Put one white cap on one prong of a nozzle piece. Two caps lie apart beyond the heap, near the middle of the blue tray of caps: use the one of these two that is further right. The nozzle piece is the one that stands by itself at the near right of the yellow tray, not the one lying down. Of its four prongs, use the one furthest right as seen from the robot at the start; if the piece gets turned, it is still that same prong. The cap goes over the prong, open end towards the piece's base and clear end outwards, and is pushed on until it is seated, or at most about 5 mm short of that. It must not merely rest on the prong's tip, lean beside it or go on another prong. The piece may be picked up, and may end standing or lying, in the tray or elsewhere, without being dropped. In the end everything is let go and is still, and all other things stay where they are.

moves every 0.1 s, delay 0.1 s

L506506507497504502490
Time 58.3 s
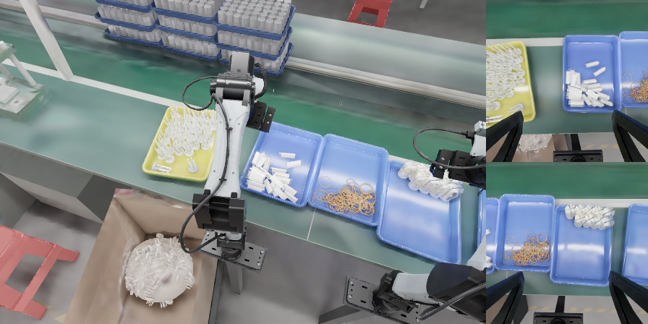C558 R634657344512587548596503471098 L502653385517587546595497470098

L513512515495508505490
L520519522492513508485
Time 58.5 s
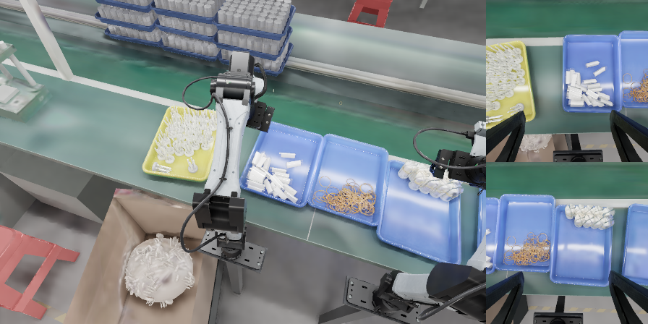C558 R634657344512587548596503471098 L503655387516589543595498469089

L526522524492517509490
L521516518494515508495
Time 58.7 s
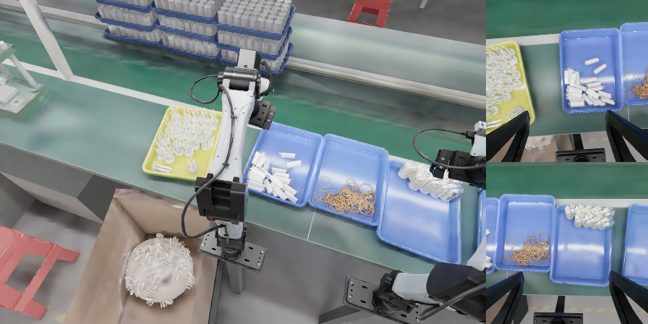C558 R634657344512587548596503471098 L508659392516592536592499461079

L521517515495515508490
L522518514495516509490
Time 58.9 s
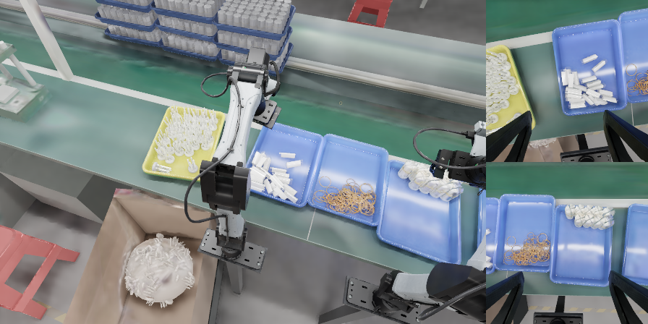C558 R634657344512587548596503471098 L511663395515594532589501455074

L522517512495515509495
L523522512494515509490
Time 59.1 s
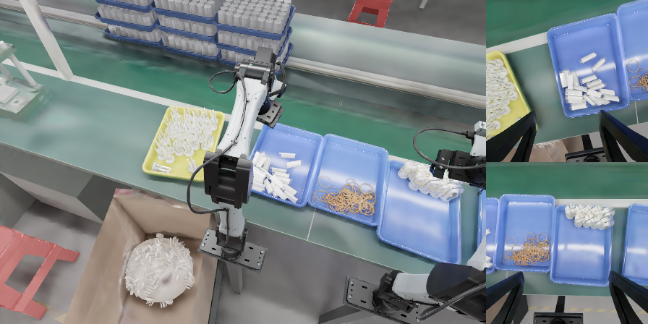C558 R634657344512587548596503471098 L516667398514595527585503447070

L523525510493516509490
L521524508494515509494
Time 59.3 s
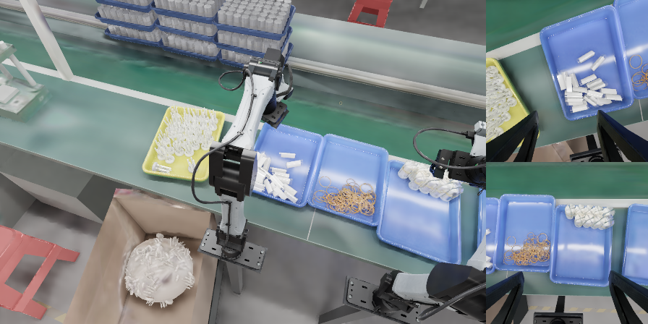C558 R634657344512587548596503471098 L520671400512597523581504441060

L523527506493516509489
L523528505493516509490
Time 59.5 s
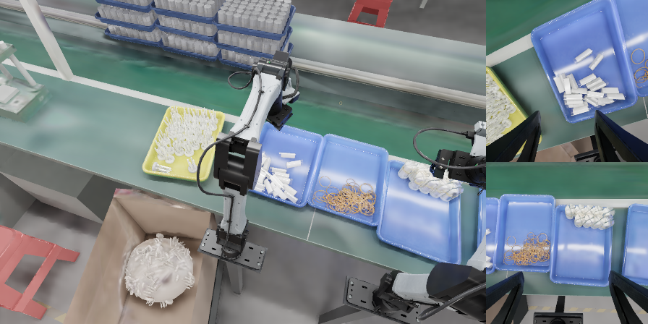C558 R634657344512587548596503471098 L524676401509598518576505435054

L523527505494516508495
L523530503494516508490
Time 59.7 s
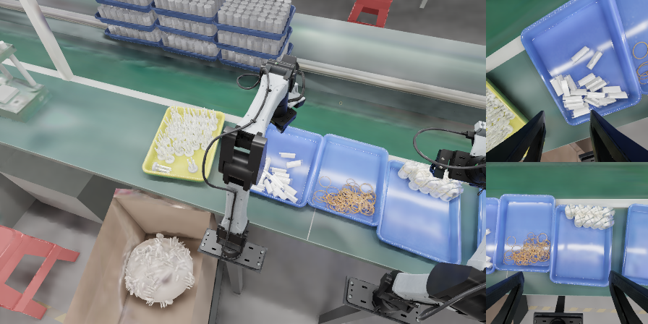C558 R634657344512587548596503471098 L528681402506599513570505429050

L524532502494516508490
L525533502495516508495
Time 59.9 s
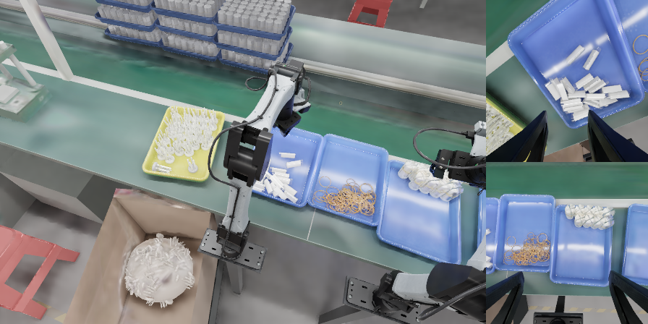C558 R634657344512587548596503471098 L532687402503600509564505423040

L524535501495516508500
L523535500495516508500
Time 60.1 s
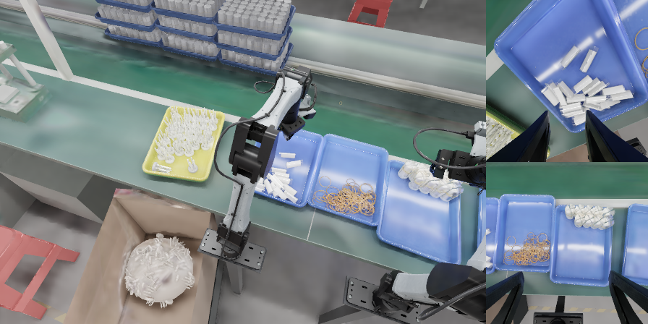C558 R634657344512587548596503471098 L536693403500600505557504418040

L522536499494516508500
L515525499496512506500
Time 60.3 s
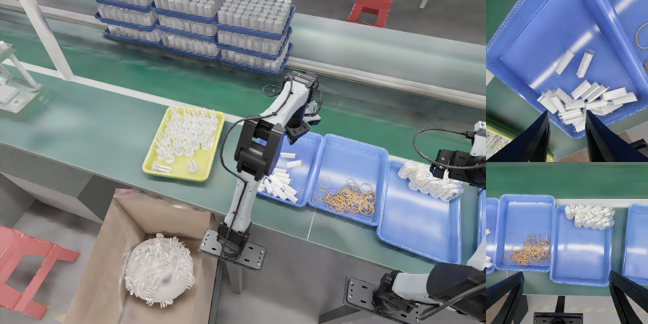C558 R634657344512587548596503471098 L540699403497600502551503414040

L515526497496512506500
L515525496496512506500
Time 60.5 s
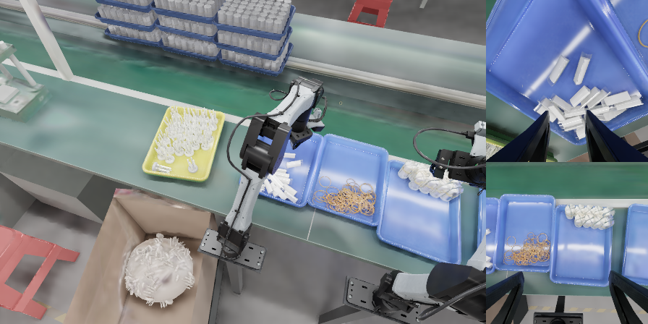C558 R634657344512587548596503471098 L543704402495600500546503411040

L516529494495512507500
L515530493495512507500
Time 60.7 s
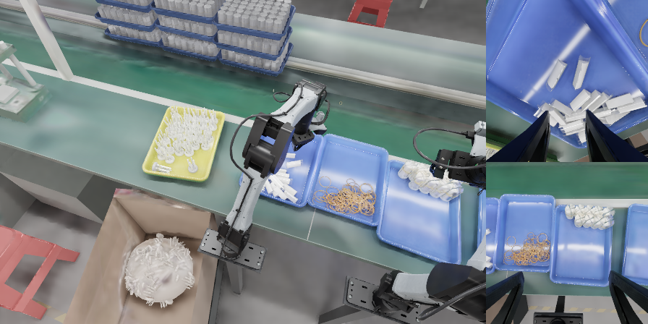C558 R634657344512587548596503471098 L546708402492600499540502409040

L509520496496508505500
L506513497497507504500
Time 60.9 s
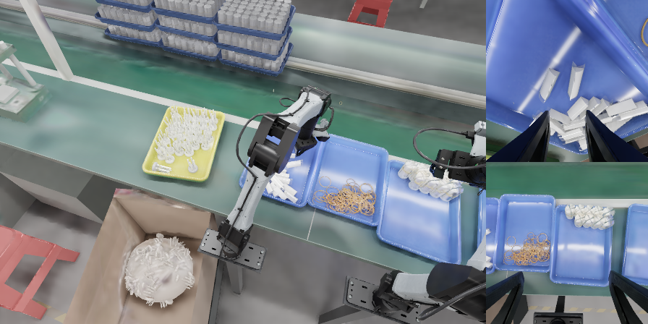C558 R634657344512587548596503471098 L548713401489599497536501407040

L504511497498506504500
L505512496497506504500
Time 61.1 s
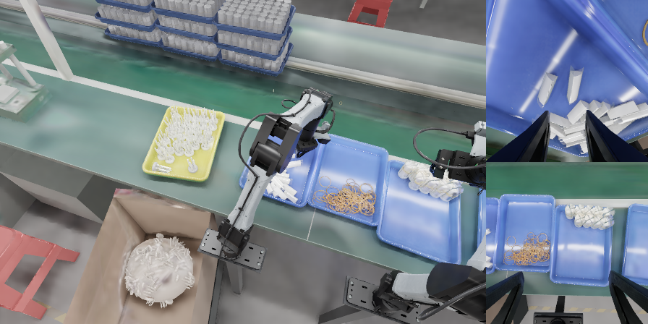C558 R634657344512587548596503471098 L548714401488599497534501406040

L506512495497506504500
L505512494497505503500
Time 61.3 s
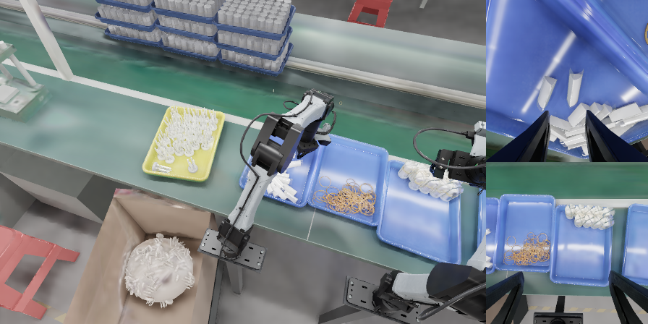C558 R634657344512587548596503471098 L549716400487599496531501405040

L504510495497505503500
L504509495497504503500
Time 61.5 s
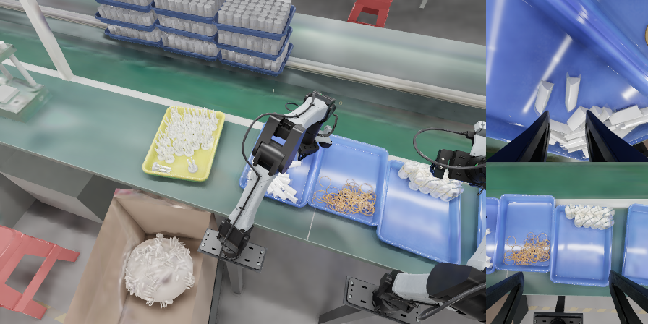C558 R634657344512587548596503471098 L550717400487599497530501405040

L503511494496504504500
L502510495497504504500
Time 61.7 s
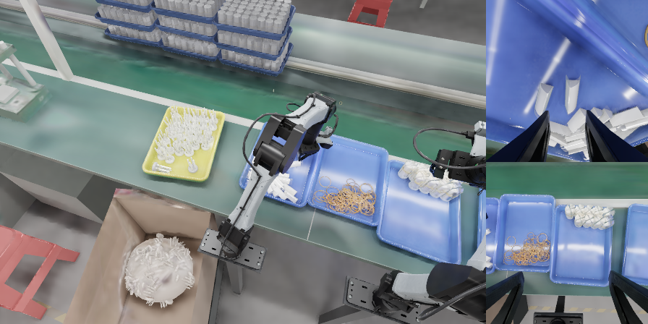C558 R634657344512587548596503471098 L551718400486599496529500404040

L501506496497503503500
L500502497498502502500
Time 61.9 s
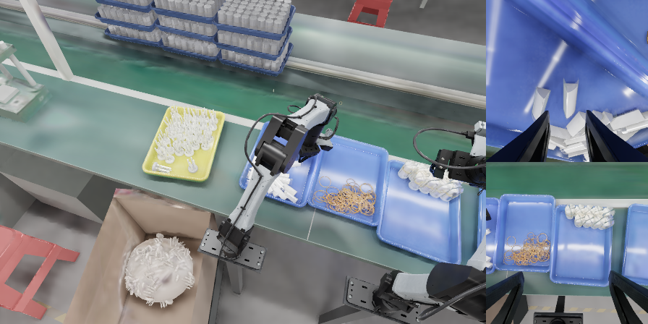C558 R634657344512587548596503471098 L551720400485599495527500404040

L500501497498502502500
L500501497498502502500
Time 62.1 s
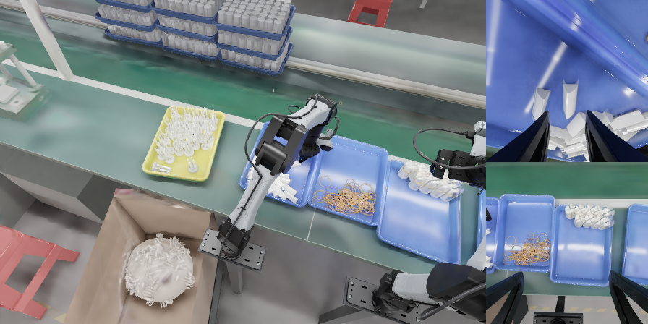C558 R634657344512587548596503471098 L551720400485599495527500404040

L500501497498502502500
L499501496498501502500
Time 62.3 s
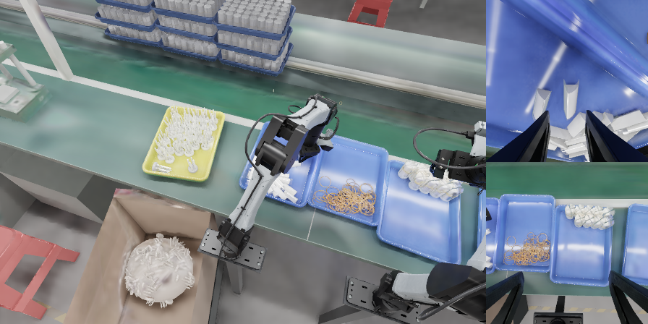C558 R634657344512587548596503471098 L552720400485599496527500404040

L498501495498501502500
L497501495
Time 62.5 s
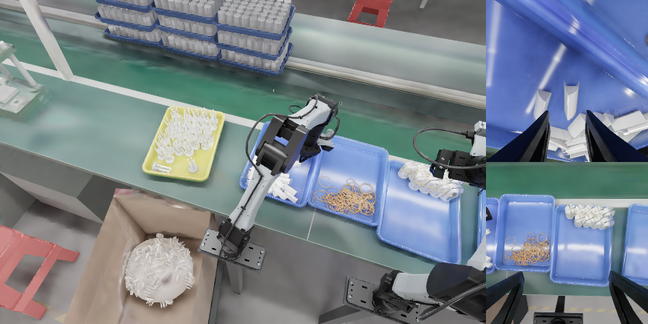C558 R634657344512587548596503471098 L552720400485599495526500403040

L498501497
L498501498
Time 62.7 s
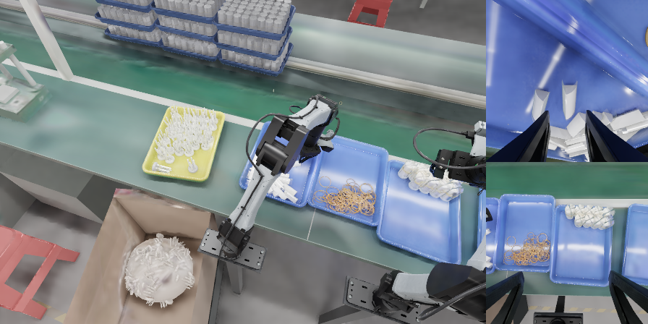C558 R634657344512587548596503471098 L552720399484599495526499403040

hold
hold
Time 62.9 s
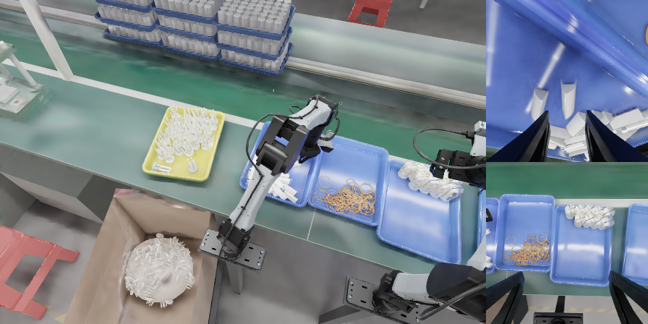C558 R634657344512587548596503471098 L551720399484598494526499403040

hold
L499506499
L499512498499501500500
L499519497
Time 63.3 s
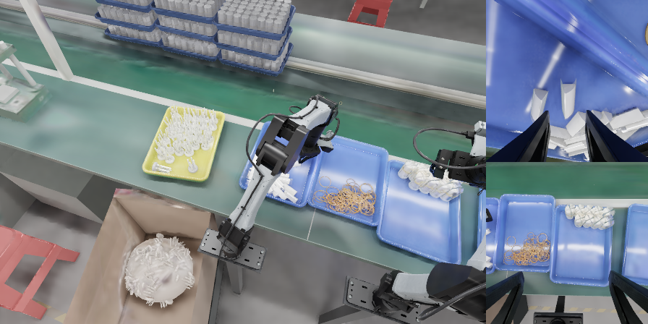C558 R634657344512587548596503471098 L551721398483598494525498403040

L500523499500502500500
L502523501501501499495
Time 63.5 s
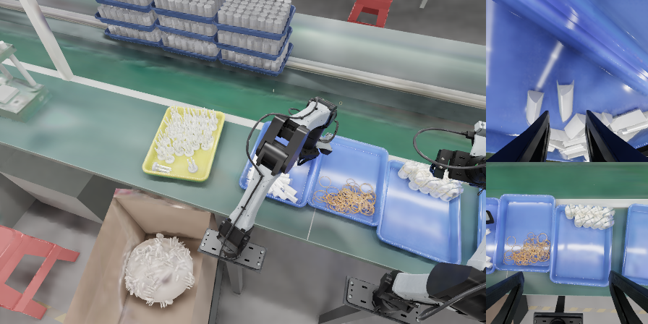C558 R634657344512587548596503471098 L550724397482598492525497403040

L504521503502501499495
L504516504502501498492
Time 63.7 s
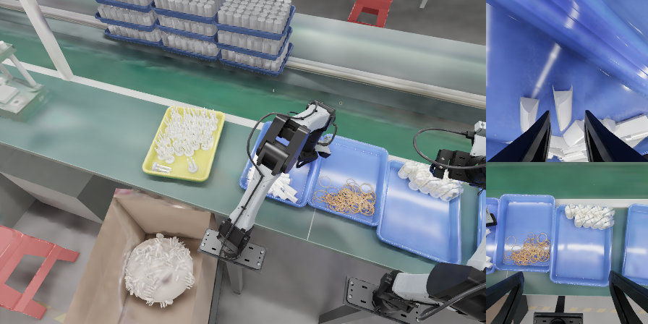C558 R634657344512587548596503471098 L550727397481598492524497403036

L504512504502501498492
L503508503502500498495
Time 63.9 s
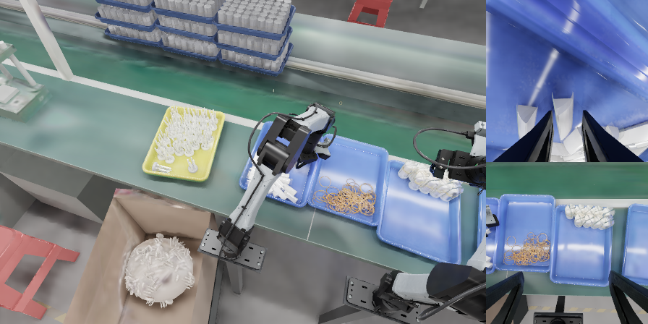C558 R634657344512587548596503471098 L550728397482598493524497403029

L503506503
L502505502
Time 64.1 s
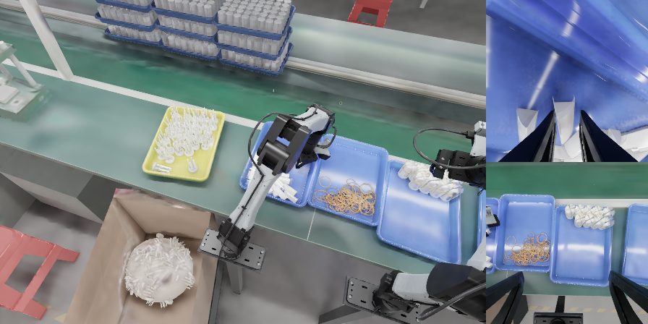C558 R634657344512587548596503471098 L551729397482598493524498403028

L502504502
L502504501
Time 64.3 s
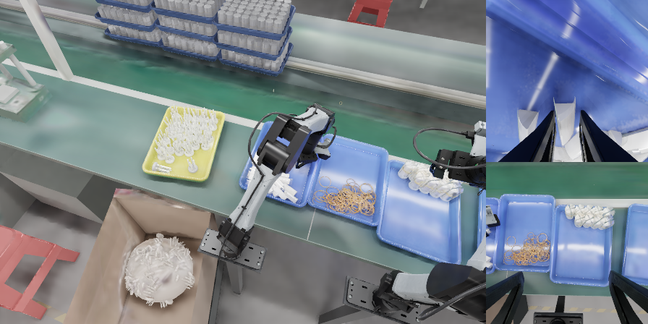C558 R634657344512587548596503471098 L551729398483598494524498403028

L501504501
L501503501501500500495
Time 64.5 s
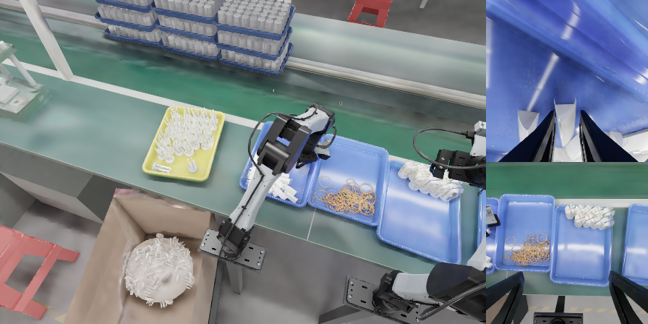C558 R634657344512587548596503471098 L551729398483598494524498403028

L501502501500500500495
L501502500500500500492
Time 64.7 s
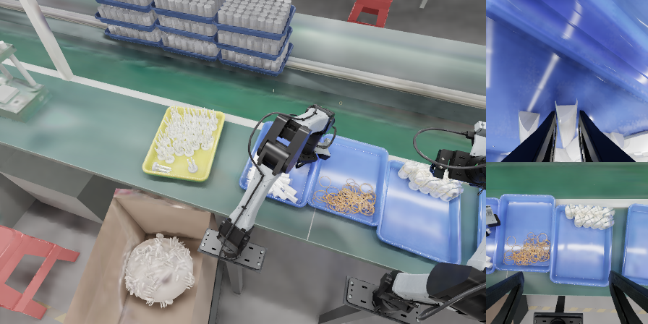C558 R634657344512587548596503471098 L551729398482598495524499403024

L500502499500500500492
L500502499499500500492
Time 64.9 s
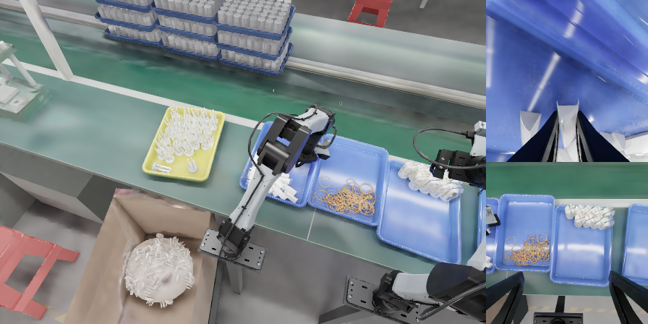C558 R634657344512587548596503471098 L551729398482598495523499403018

L500502499499500500492
L500502500500500499493
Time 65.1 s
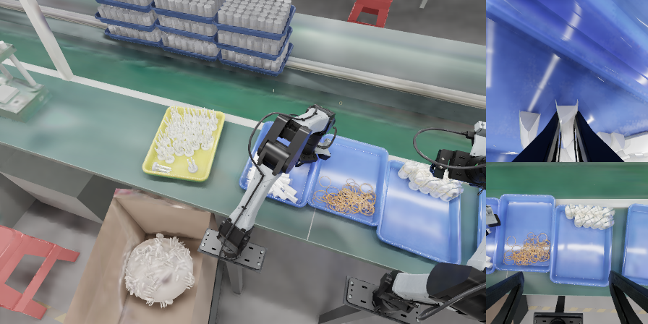C558 R634657344512587548596503471098 L551729398482598495523499403016

L500501500500500499495
L500501500500500499495
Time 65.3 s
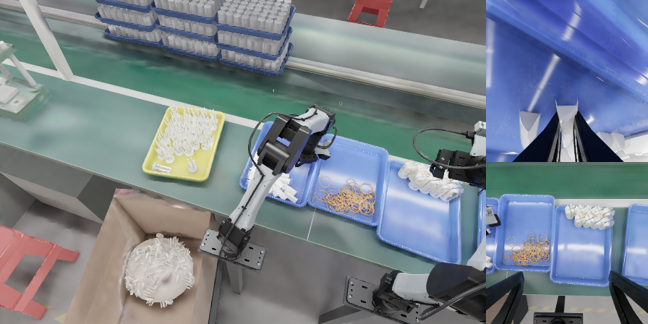C558 R634657344512587548596503471098 L551729398482598495523499403016

L500496500500499500506
L500490500
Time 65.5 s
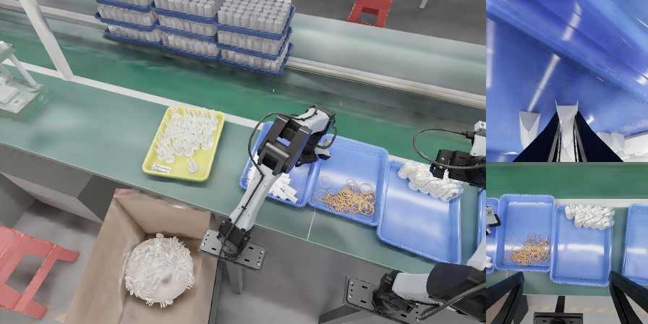C558 R634657344512587548596503471098 L551729398482598495523499403016

L497478502501498500500
L494467504502497501500
L486456510505493503500
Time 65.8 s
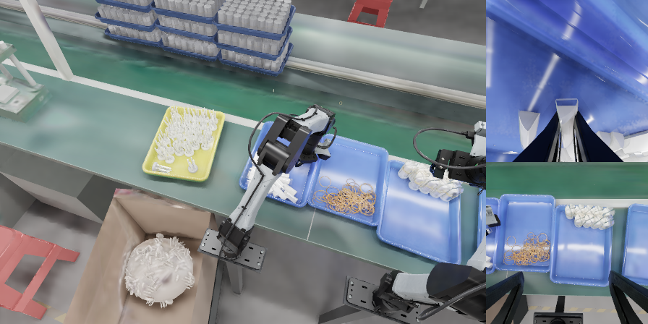C558 R634657344512587548596503471098 L551728398482598494523499403016

L480449515508489504500
L481456512508490504500
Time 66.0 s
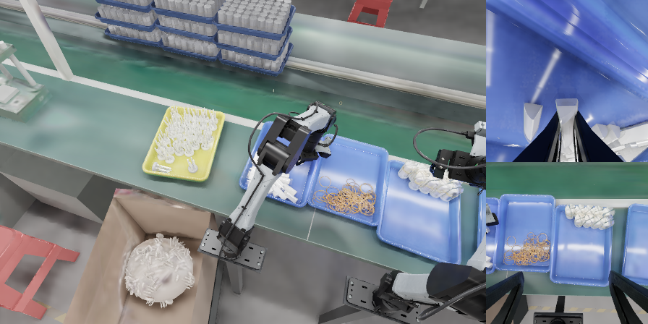C558 R634657344512587548596503471098 L550725399480598495526500403016

L484463508507493503500
L490469505505495501500
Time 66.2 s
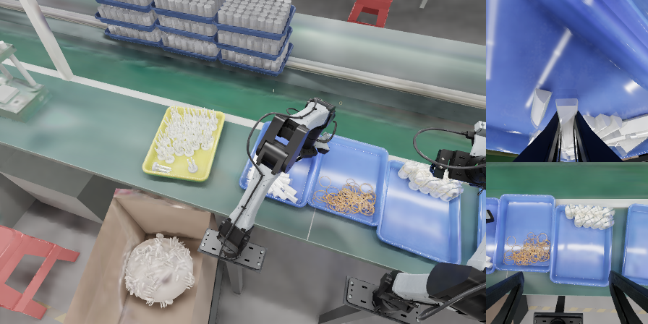C558 R634657344512587548596503471098 L547723400478597496529502404016

L494472504505497500500
L496473504505497499500
